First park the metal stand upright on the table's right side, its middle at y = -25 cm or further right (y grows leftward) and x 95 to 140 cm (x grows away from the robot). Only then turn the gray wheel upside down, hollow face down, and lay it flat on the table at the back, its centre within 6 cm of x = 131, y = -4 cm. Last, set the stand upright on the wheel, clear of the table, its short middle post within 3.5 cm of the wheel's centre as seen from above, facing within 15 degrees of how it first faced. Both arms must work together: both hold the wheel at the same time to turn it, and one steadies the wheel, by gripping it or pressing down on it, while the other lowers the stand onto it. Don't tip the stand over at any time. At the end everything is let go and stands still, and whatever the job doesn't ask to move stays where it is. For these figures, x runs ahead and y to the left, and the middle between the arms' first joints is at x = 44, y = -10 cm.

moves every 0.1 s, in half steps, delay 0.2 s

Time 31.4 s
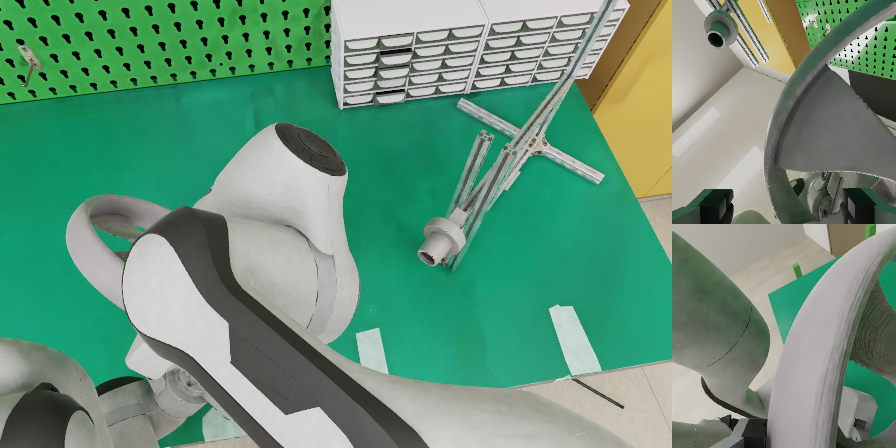C561 R450637297437574476508537593021e556578218 L464680305563428530427459555058e426610254

L500502502501494504500
L499504504503488507500
L500512510505474517500
L502518514506462525500
L506522523506448534500
L510520526505440539500
L523508543505442539500
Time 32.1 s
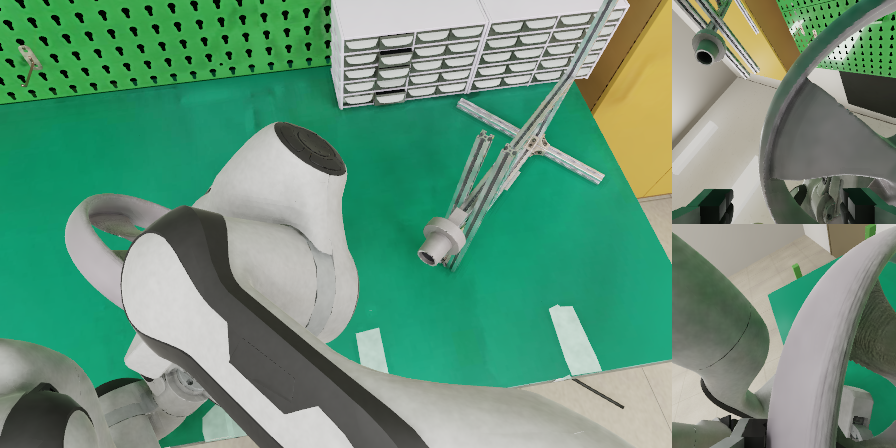C561 R449637298437574476508537593021e556578218 L463682308563431537423452541058e427609253

L535496557505448539500
L551472558503466529500
L564452552501482520500
L559450535500494512500
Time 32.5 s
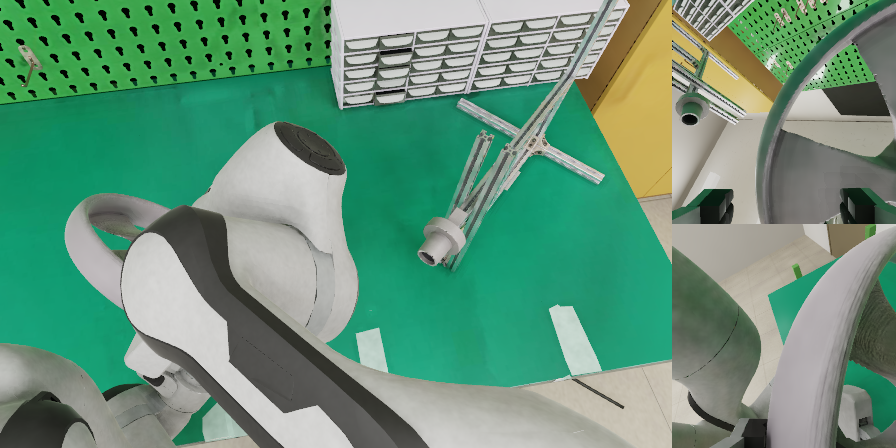C561 R449637298437574476508537593021e556578218 L466684317560439552423439518058e429606251

L549456523498498510500
L529472511497500508500
R502504498 L513484504495500507500
R502504498 L506490501495500505500
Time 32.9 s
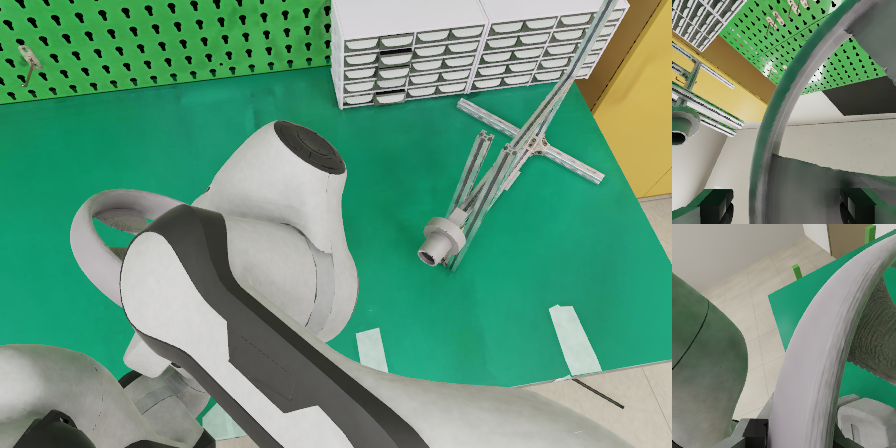C561 R449637298437574476508537593020e556578218 L473678322560441553424436514058e433602248

R502504498 L504492499495500505500
R502504498 L504492499495500505500
R502504498 L504492499495500505500
R502504498 L505492497495500503460
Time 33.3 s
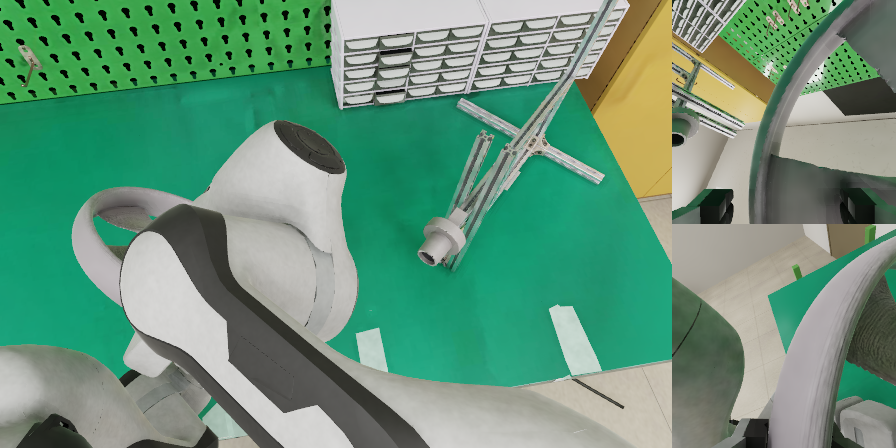C561 R449637298437574476508537593020e556578218 L473678322561441553425436514058e433601247

R502502498 L505490497498502502460
L505494497498502502460
R504502499 L498494498500500500476
hold
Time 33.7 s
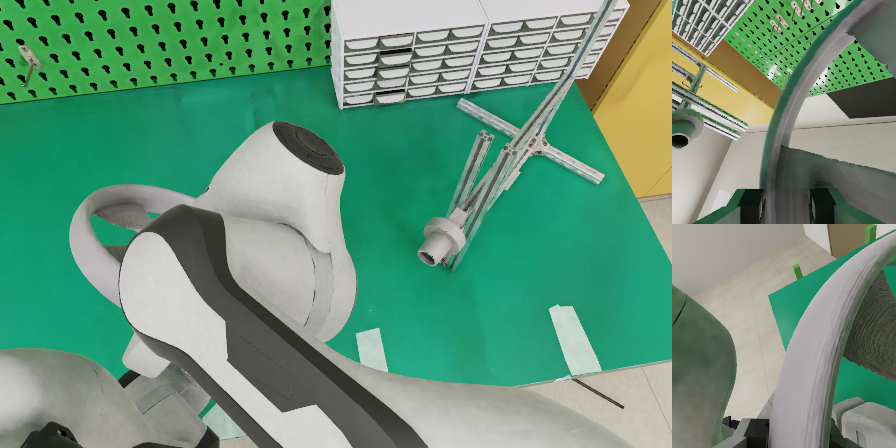C561 R449638297437574476508537592019e556578218 L474677322562443554426435516003e434599245

R502496500 L500508498
R502496500 L500510500
R502496500 L500508502
R502494502499502504490 L498510500500502502500
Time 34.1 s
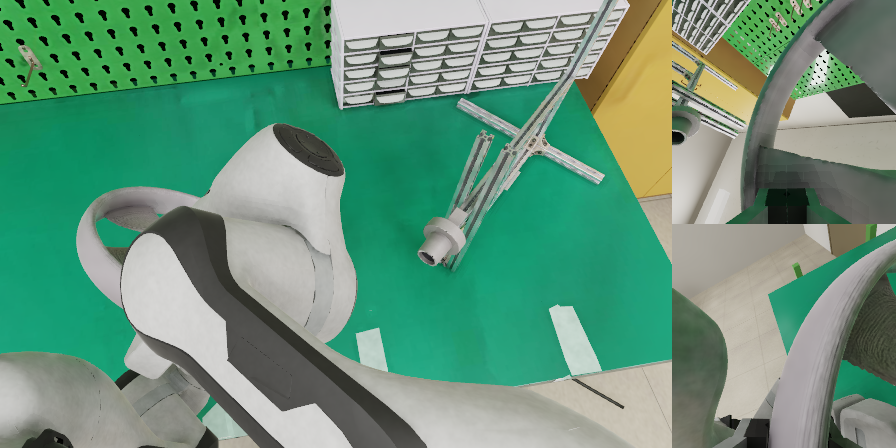C561 R449638297438574475508538592019e556578219 L474676321562443555426435516000e434598244

R504494503497504508490 L497512495497506506500
R505492507493510515490 L494520487492512513500
R507494507488516520490 L492526478489518518500
R512496512485522528490 L485528467483526528500
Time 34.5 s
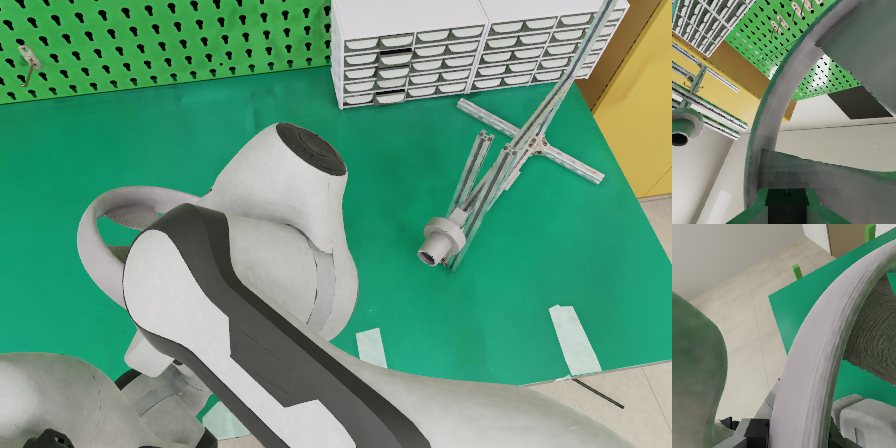C561 R449637298434571475509540591019e556578219 L473678321564447555428433519000e434598244

R518498513482528533490 L479528460480532533500
R526498515477532539490 L472526452477536541500
R532498516474534542490 L466524449474538544500
R538498517474536544490 L462518451473538548500
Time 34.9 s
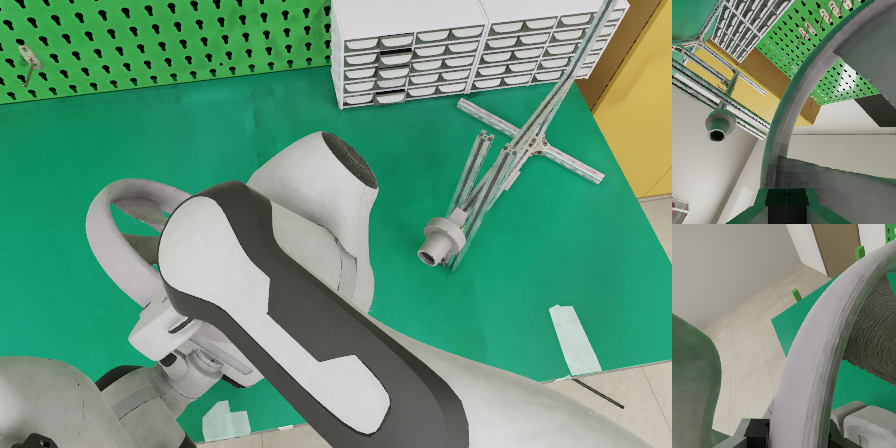C561 R450636301422558477513551585019e557578218 L471684317577462551441426533000e433595241

R540500517474536546490 L462516451473538550500
R544500516473534548490 L459510454473538552500
R546500514473532548490 L459508458471538552500
R551502513473530550490 L455504466472536554500
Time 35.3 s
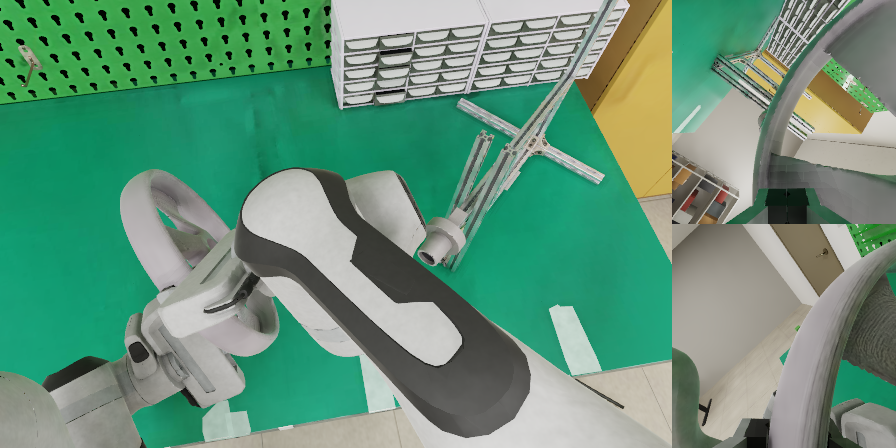C561 R454636306407534487514566574019e559578217 L464688311591489540467422553000e433590233

R553500509474528554490 L452500473472536556500
R556500508474524558490 L453496480474534558500
R559502508476524559490 L452494484474532558500
R561506509477522561490 L451490487475530561500
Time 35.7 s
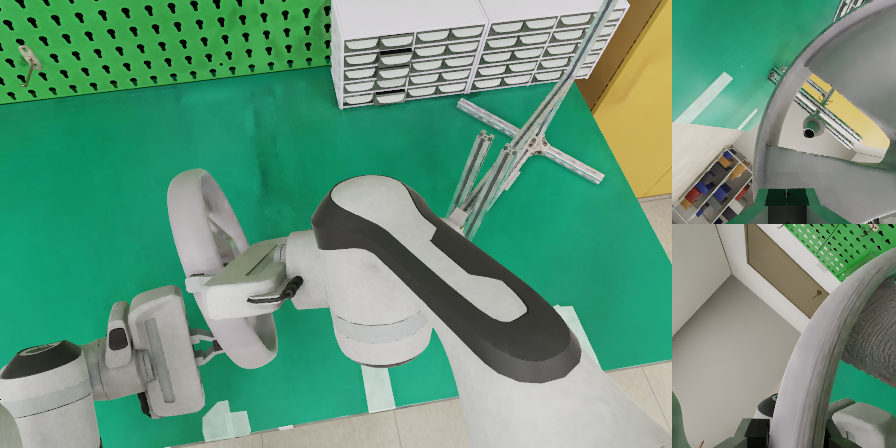C561 R460638310400509500508579561018e561578217 L457689306595519524497427568000e433585224

R563510509479520563490 L451486491475528561500
R561516511481518562490 L454484496478526559500
R559522512482516560490 L458482499480522559500
R551524511487514553490 L465484502485518552500
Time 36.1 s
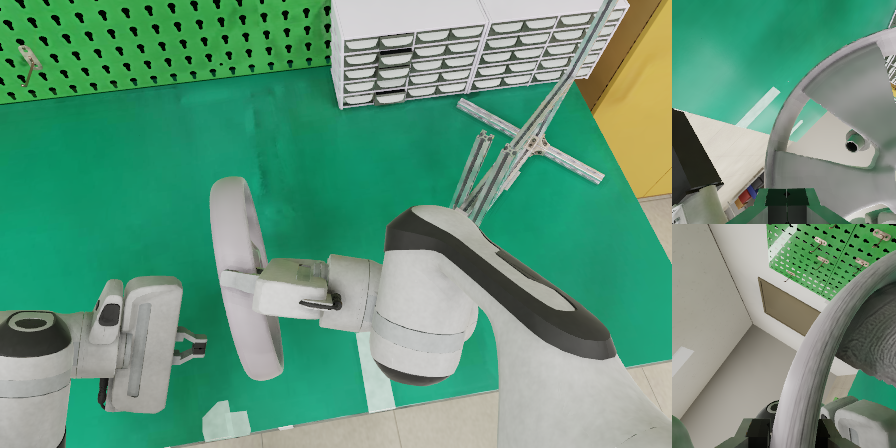C561 R471641312404478515488586550017e561578220 L450687304586550505529442576000e435582216

R543522508490510547490 L469486503488516547500
R532516505493508537490 L477490504492514537500
R524510504495504532490 L481494503493512529500
R516502503498502522490 L485500504496508522500
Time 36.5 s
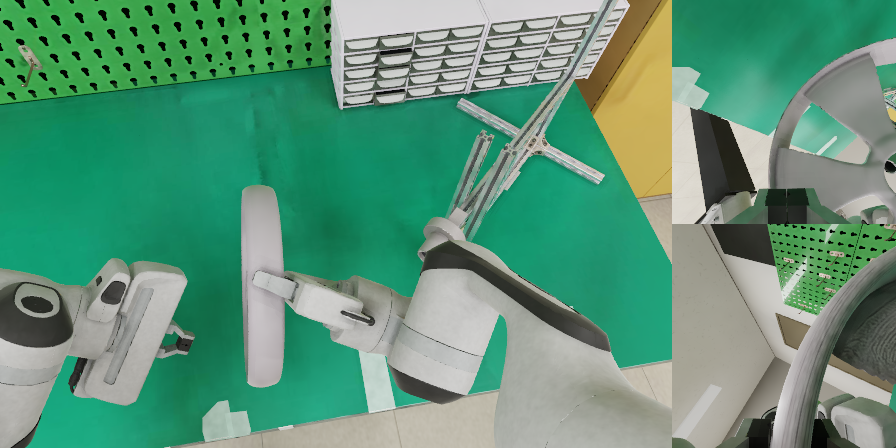C561 R476645314410462522475585545017e559579225 L447684304576565498543453577000e436580212

R510496500501500516490 L489504502497508516500
R506492499502500511490 L489506502498506512500
R507488497502500511490 L491506503498506510500
R505488497502500511490 L491506503499506508500
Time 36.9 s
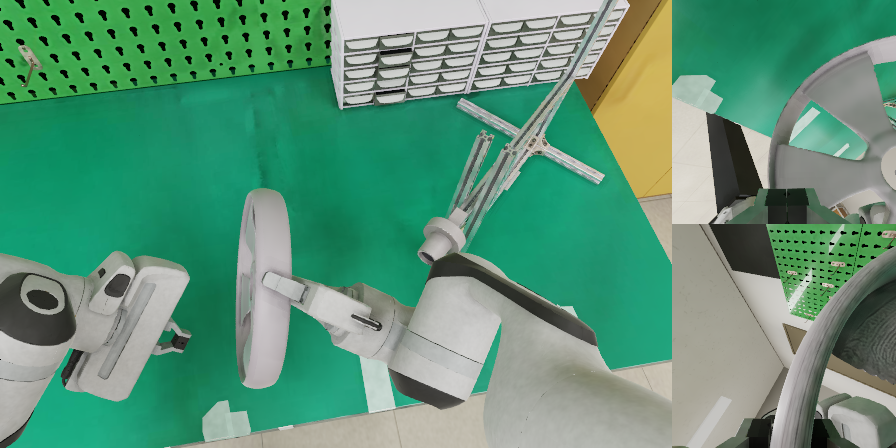C561 R477646314413458524471585544017e558579229 L446683304572569496546457578000e437580210

R505488497502500511490 L493504503499506506500
R505494497501500506490 L493504503
R503498496 L493504503
L493504503
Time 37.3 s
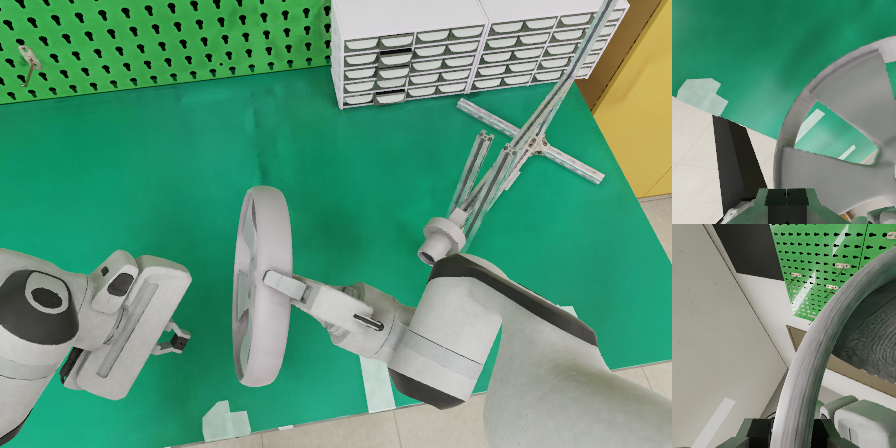C561 R478645314414455523468583545017e558580229 L446683304569572494549459577000e437580210

L496504501
L498504502
L500504502
hold
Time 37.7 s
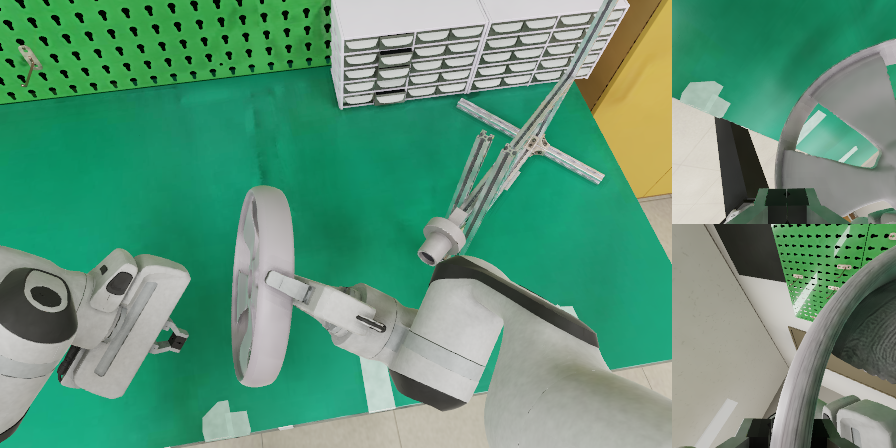C561 R478645314414454524468583545017e558580229 L445684304569572494550459577000e437580211

hold
hold
hold
hold
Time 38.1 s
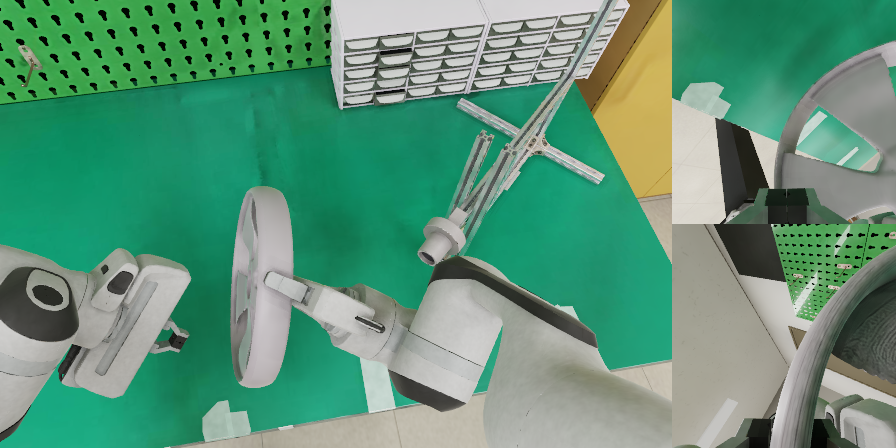C561 R478645314414454523468583545017e558580229 L445684304569572493550460577000e437580212

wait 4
R494498497505498497490 L503498496501498494514
R489494494509496495490 L505498497502496488511
R476488486518494489490 L507496495504494476521
R465482478525490484490 L509498495506490467509
R454476472535486476490 L510500492506486452519
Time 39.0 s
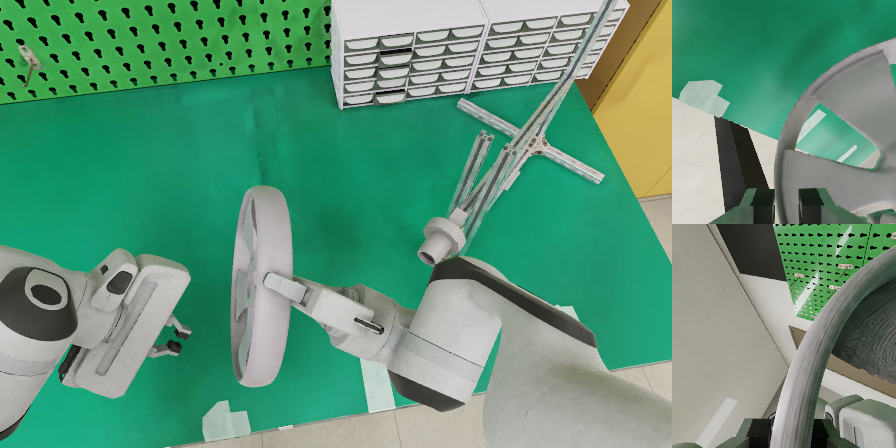C561 R477644313414454521469582549017e558579229 L446683304573568494547456577017e436581212

R447472466542486469490 L510504490506482444513
R445472464547486465490 L510506490507478436519
R445472464549486464490 L510506490508478432512
R448476462549484464490 L512506490508476428519
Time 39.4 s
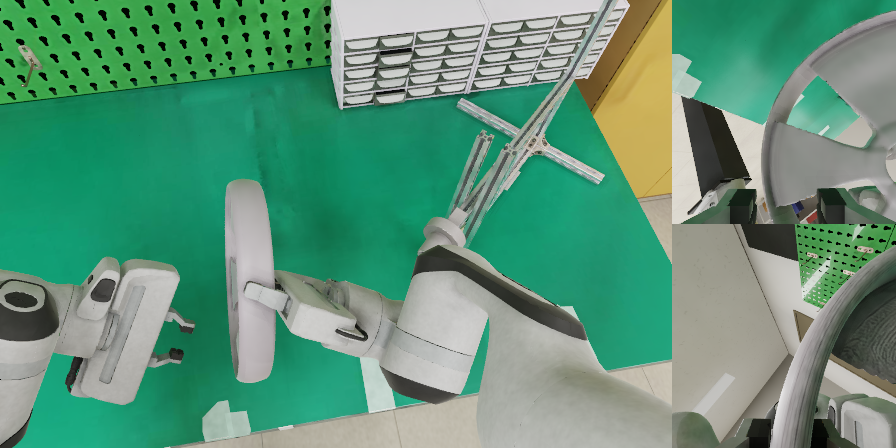C561 R470642308408461508474574562017e558579227 L448682303589545502527444579040e434582216

R449480465551486464490 L512504490508476428512
R451486467551486464490 L512504492508476428513
R453490469551486464490 L510506492508476428506
R456494474551486464490 L508506491508476430505
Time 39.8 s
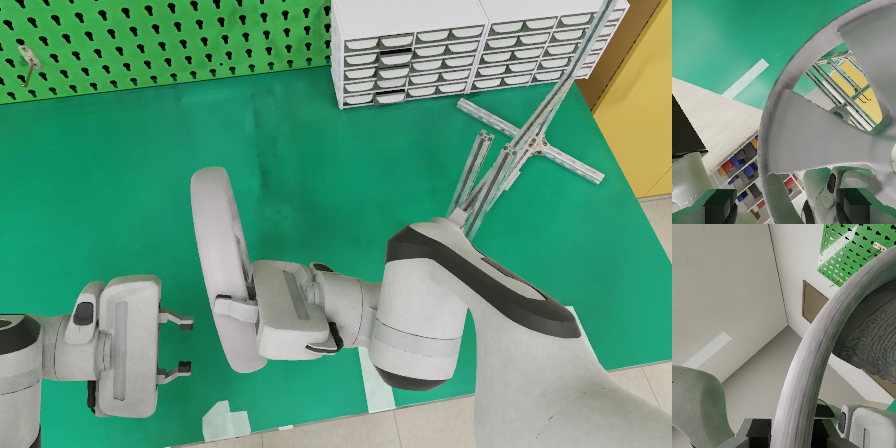C561 R462640303403475494479562576017e558579223 L450681302599509512496437578056e430586224

R457494476553488465490 L508508491508476432500
R463496481551490466490 L507508493506478440500
R468496486546490467490 L509508493505480448500
R477496492539492474490 L509508495503484460500
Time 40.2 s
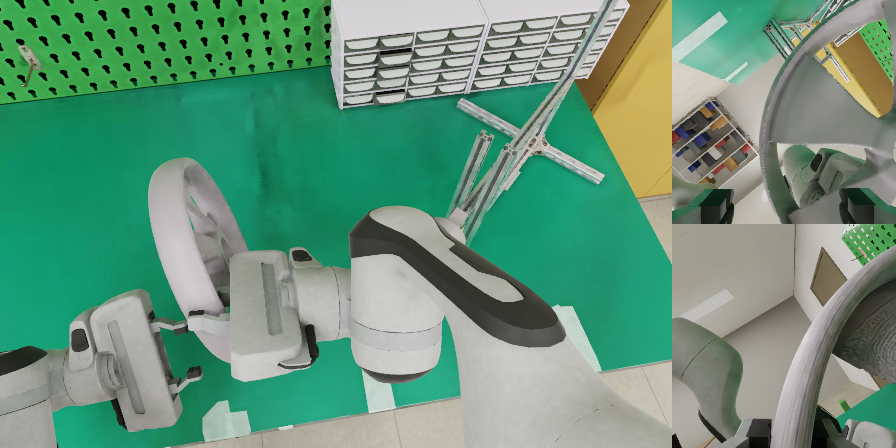C561 R456640299402492484482546587017e558578221 L451680300595476521469440574058e426592233

R484496497532494479490 L507506497501486470500
R491496503523498486490 L504506499499490482500
R497498506516500489490 L504504499500492490500
R499498506512500490490 L502502498499494494500
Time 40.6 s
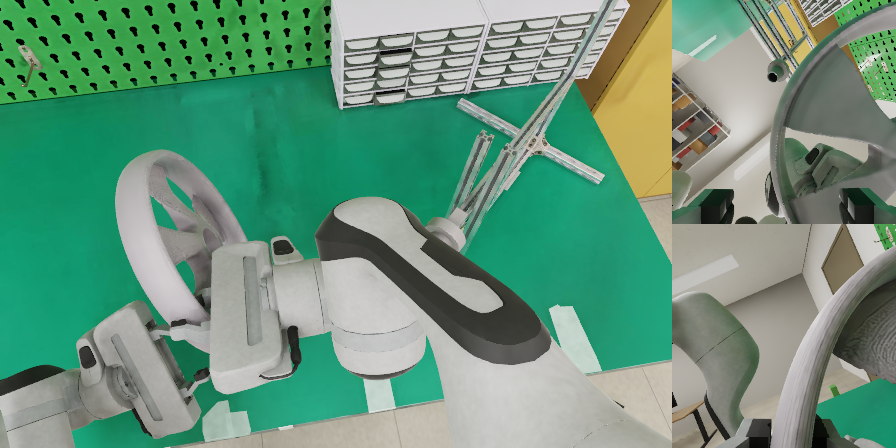C561 R454640297402500480481537591017e558578220 L452681300589462525457444571058e423596239

R501498506510500490490 L504502499499494496500
R501496506510500492490 L504502499499494496500
R499494504507502493490 L505504497
R502494502505502497490 L503504496
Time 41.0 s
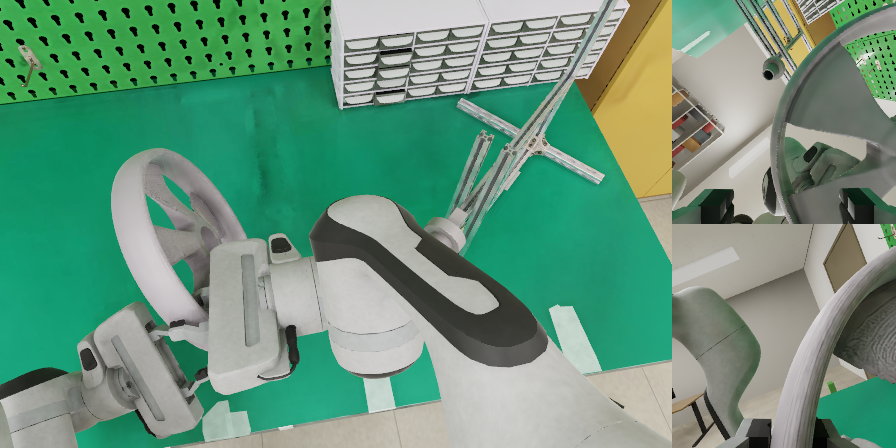C561 R453640298402503480482535592017e558578220 L451681300588461526455445570058e423596239

R502496500 L501504496
hold
R504502501
R502504500
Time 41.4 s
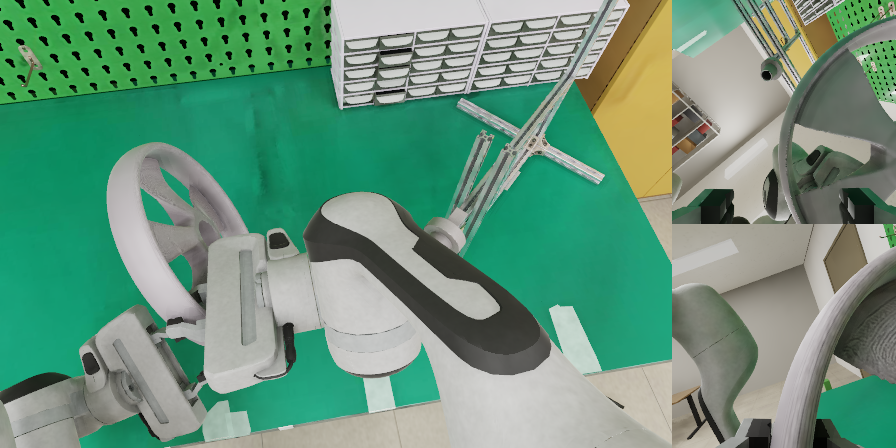C561 R453639298402505481483533593017e559578219 L452681300588460527454446570058e423596239

R502504498
R500504498
R500504498
R500504498 L509496506
L517490509
L536482516500500502500
L551474521
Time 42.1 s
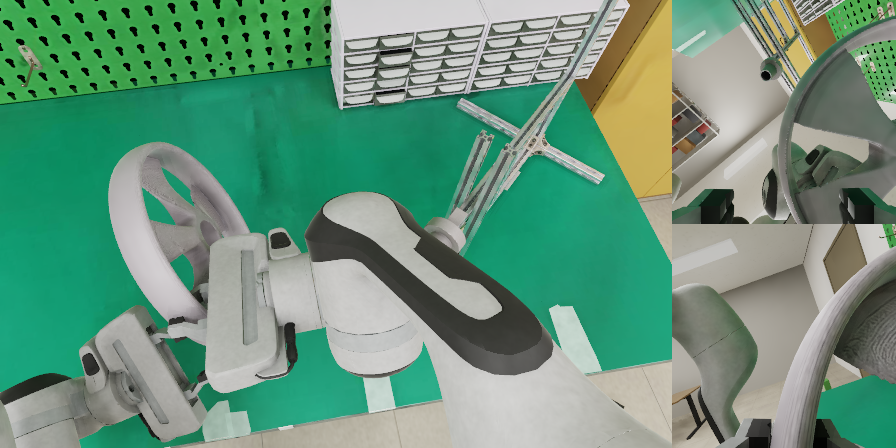C561 R454639298402505481484534593017e559578219 L453681300587459528453446570058e423596240

L571466526
L586458529497500508500
L589458526494500509500
L584458521492502509500
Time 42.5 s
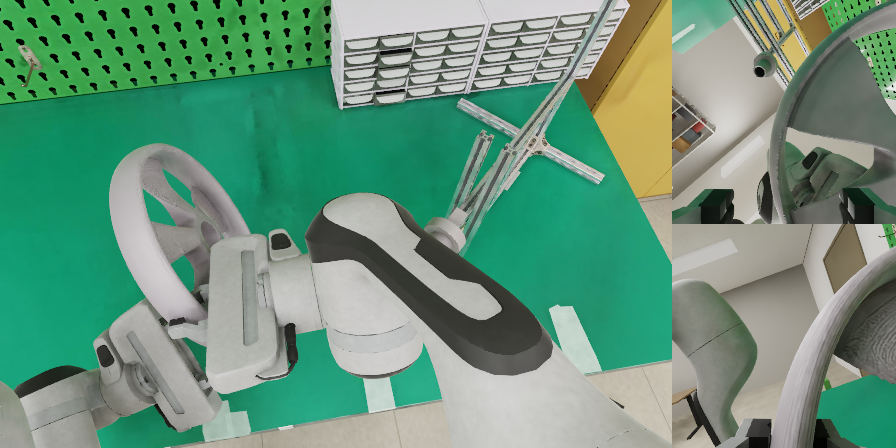C561 R454639298402505481484534593017e559578219 L460678304586457527451446568058e426595239

L565466513492502509500
L547474508492500509500
L528484503492500509500
L514490500493500507500
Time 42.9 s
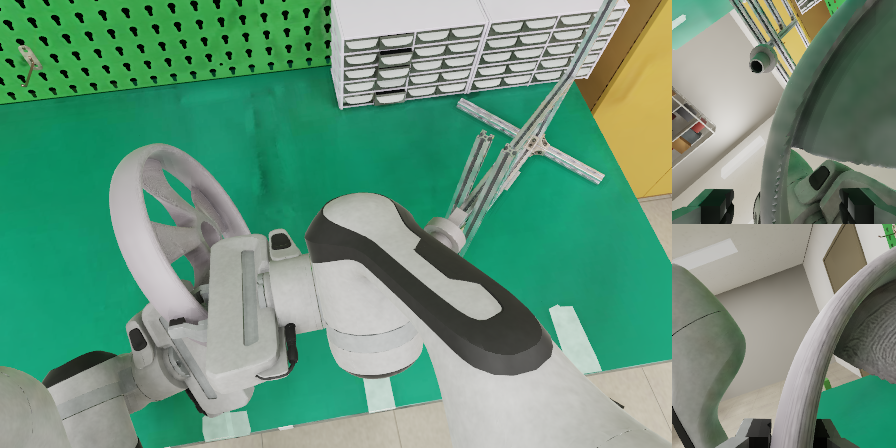C561 R454639298402505481484534593017e559578219 L471673307586458527452445568058e430592237

L509494497495500507500
L506494499495500507500
L506496499495500507500
L506494499495500507500
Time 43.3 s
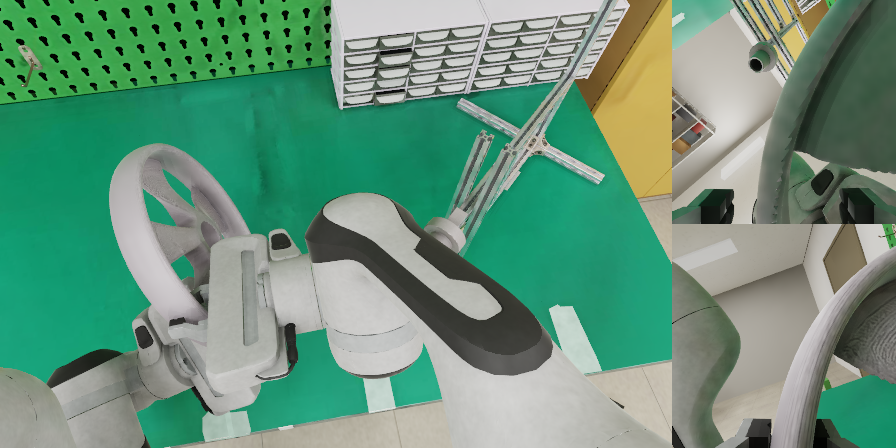C561 R454639298402505481484534593017e559578219 L472672307586458527452445569058e431591235

L506494499495500505460
L504494499497500504460
L502496498497500504460
L500496500500500500477
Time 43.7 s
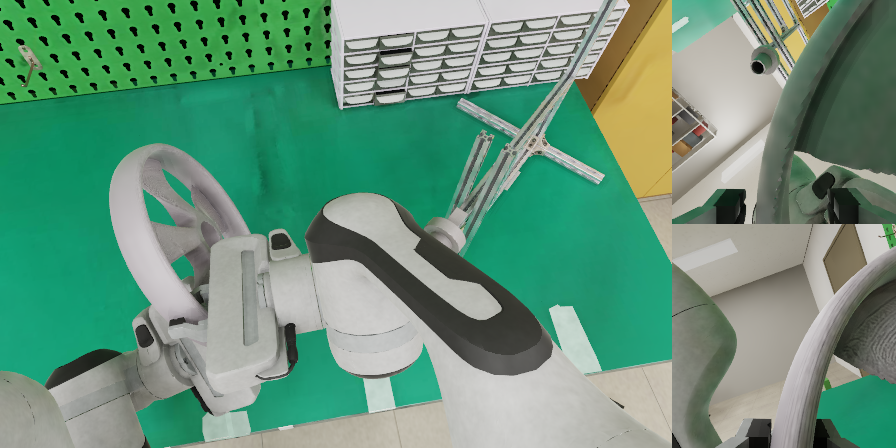C561 R454639298402505481484534593017e559578219 L473672307588461529453446570020e432590234

L498496500500502500483
L498496502500502500483
L498496502502502500483
R502504500497500504490 L496500499499504504490
R504504501497502508490 L492502497499504508490
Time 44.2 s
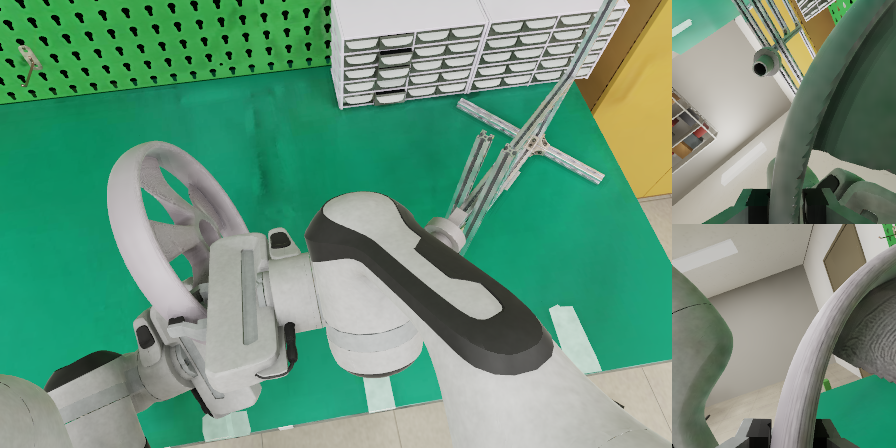C561 R453639298402505481484533593017e559578219 L473672307588462529453446570017e432590233

R506504501495506517490 L485510493497508518490
R510508502493508527490 L479518490493510527490
R514512502492512537490 L470528487491514539490
R518514503490514545490 L464532486490518547490
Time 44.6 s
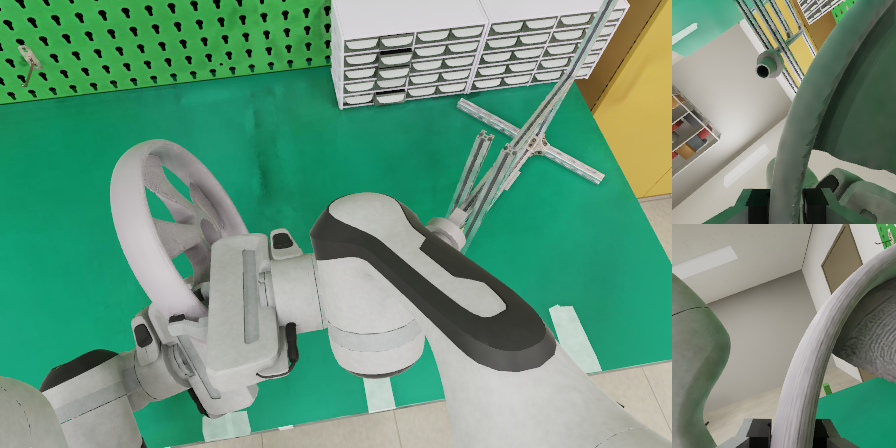C561 R454638298401499483484535592017e559578220 L472673307590467528458445572017e433589231

R524518504489518553490 L456534484490522555490
R526520504490520559490 L451534487490524559490
R530524505491522561490 L449532491491524563490
R530530505493522562490 L448530495493526566490
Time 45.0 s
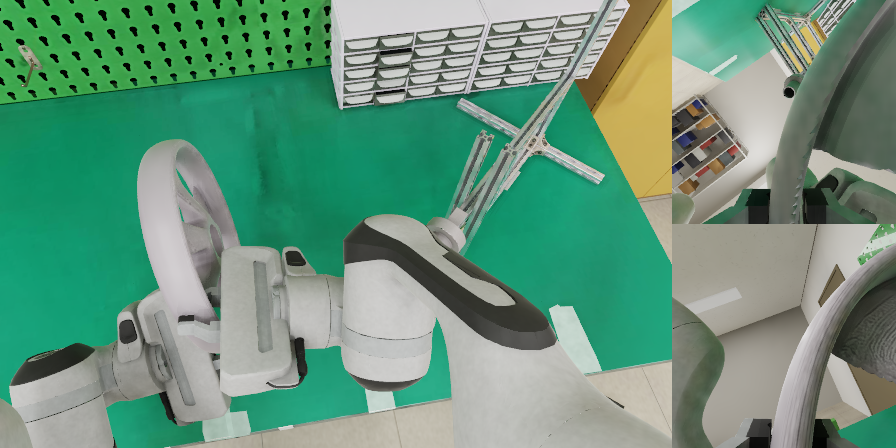C561 R457639299404473492482537591017e557579224 L466678304597492521478442578017e433585225

R530534505495522562490 L445528499493526566490
R530538503495522562490 L445524501495526566490
R526542502498522560490 L447522503495524564490
R522544500498520557490 L448518505498524560490
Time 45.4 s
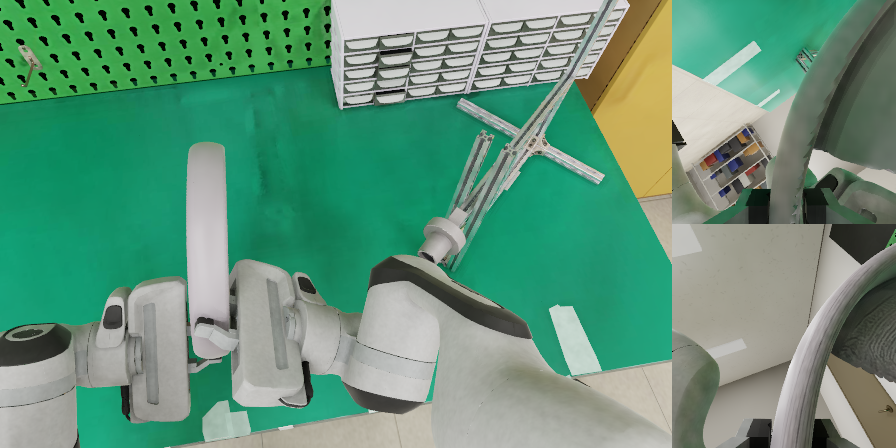C561 R462642300418443504481535592017e551582234 L458681302596525510506443582017e434582218

R514542498500518549490 L454516506499520553490
R511540498501516543490 L460512507498518546490
R504534501501512531490 L468510509500514535490
R498528502502508525490 L474508508499512526490
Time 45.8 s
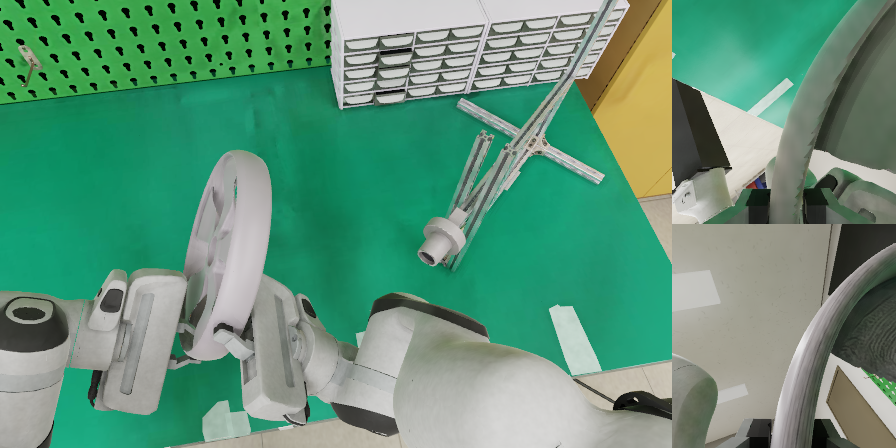C561 R466646299437423512480531593016e544588246 L452683302587550501529449581017e435581213

R493522503502506514490 L483506507499510518490
R491516503501504508490 L489506506498508512490
R489512502 L493504505499508508490
R489512502 L495504505499506506490
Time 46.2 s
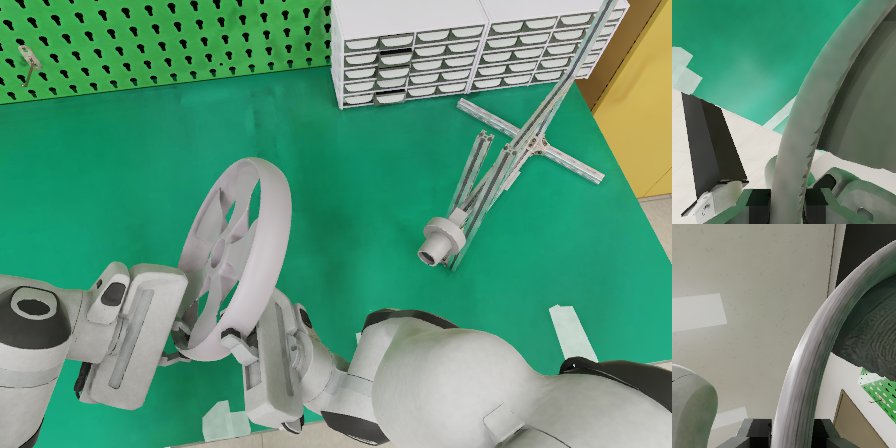C561 R467648299445417514480528594016e540592251 L449683303581558499535452580017e436580212

R490510500 L495504503499506506490
R490512500 L495504503499506504490
R491510503 L497504504
R493510503 L501504504
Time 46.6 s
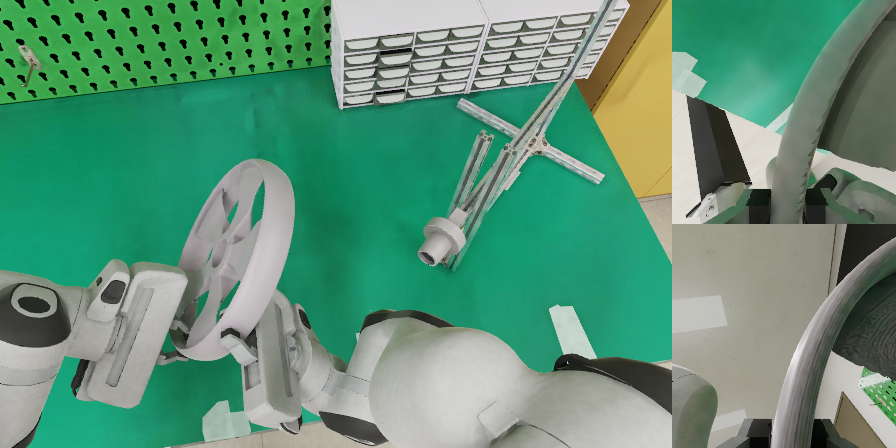C561 R467648299446417514481528594016e539593252 L449683303580560498538453580017e436581212

R493508503 L504504503
R494508501 L504504501
R496506501 L506500501
R496502499 L506498501
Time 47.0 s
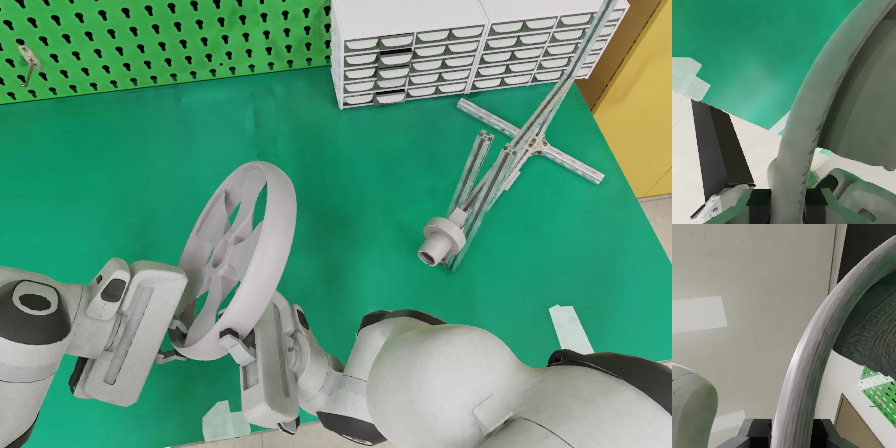C561 R466649300447417514481528594016e539594253 L448684303579561497539453580016e436581213

R496502497 L506496499
R496500497 L504496499
R494500497 L504496499
R494500497 L504496499
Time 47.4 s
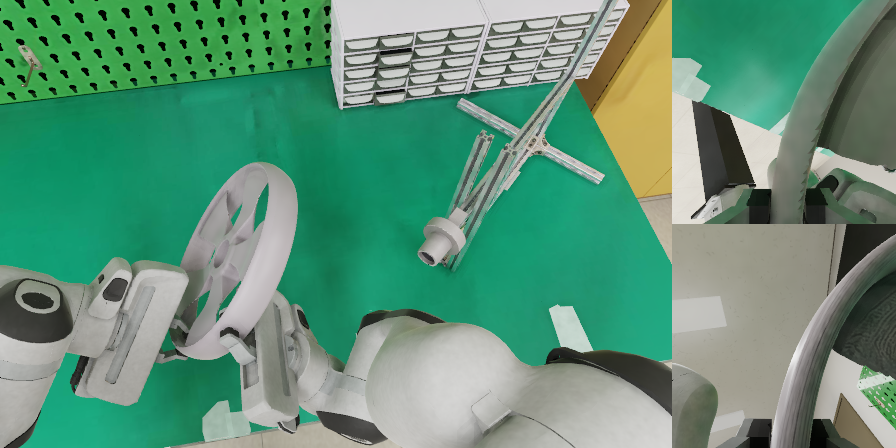C561 R466649300447417514481528594016e539594254 L448684304579561497539454580016e436581213

R496500497 L504496499
R496502497 L504496499
R496502497 L504496499
L504496499
L504496499
R498502498500498498540 L504496499
R498502498500498498540 L502496498
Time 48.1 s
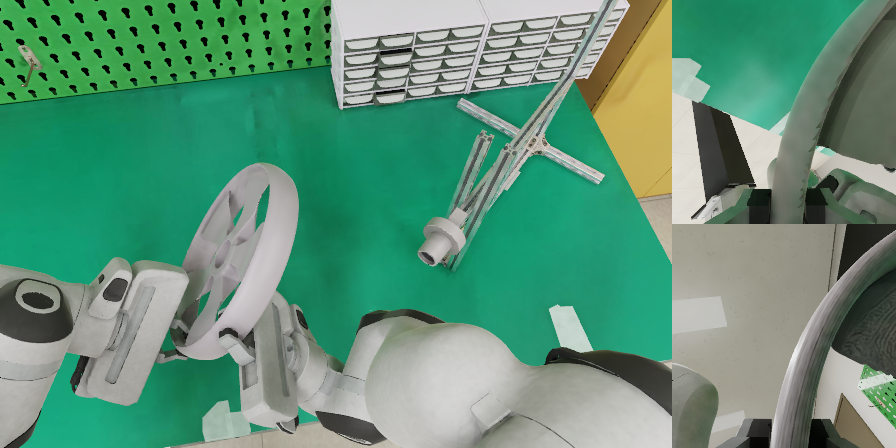C561 R466649300447416514481528594016e539594254 L448684304579561497539453579016e436581213

R498502498500498498540 L502496498
R498498498500496498518
R498494498
R498494498
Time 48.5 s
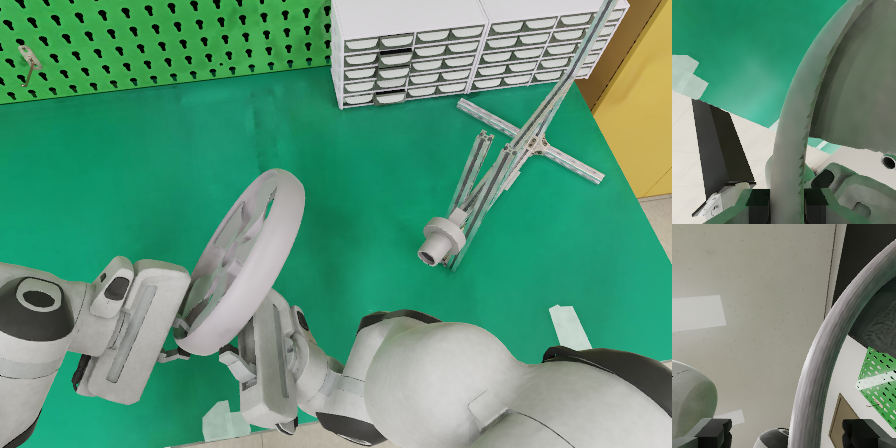C561 R466650300447417515482528594061e539594254 L449684304580560496539453579017e436581213

R498494498
R498494500
R500494500
R508506499
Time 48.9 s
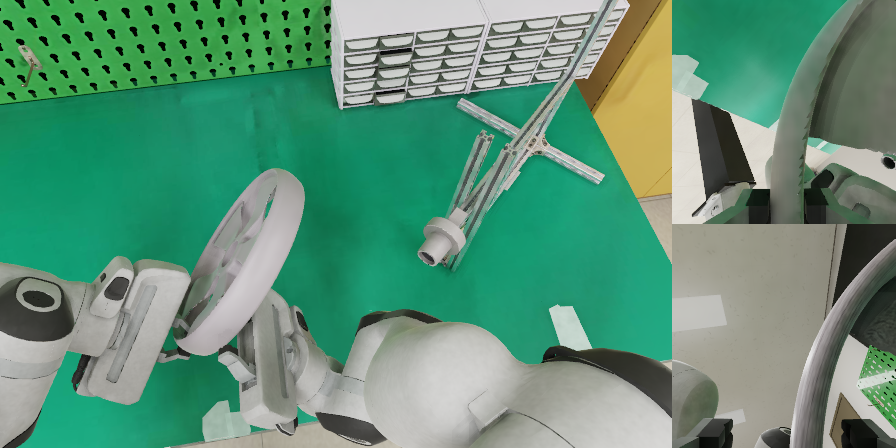C561 R466650299446417514482528594059e539594254 L449684304580560496539453579017e436581213

R517516497
R534544494
R550570492
R584588498496504499500
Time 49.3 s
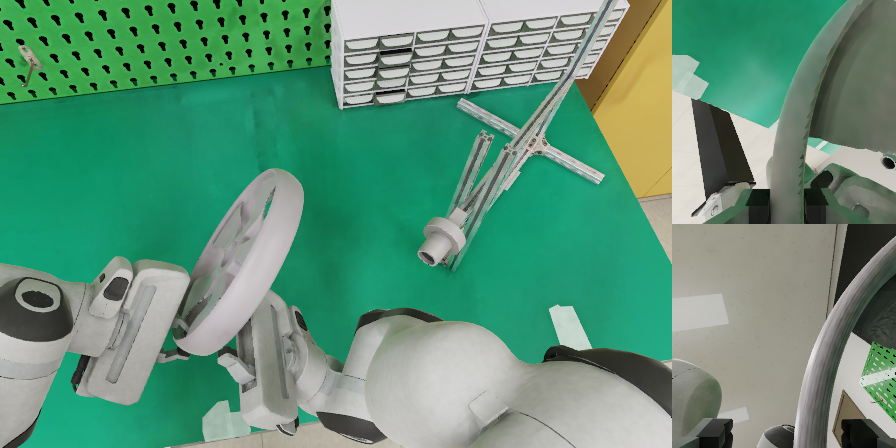C561 R466651299445417512479527594059e538595255 L449684303580560496539453579017e436581213

R611596503494506499500
R648570534478502486500 L494504511503498505490
R674538563464498473500 L492510523505496507490
R699516569449496467500 L488524547505494515490
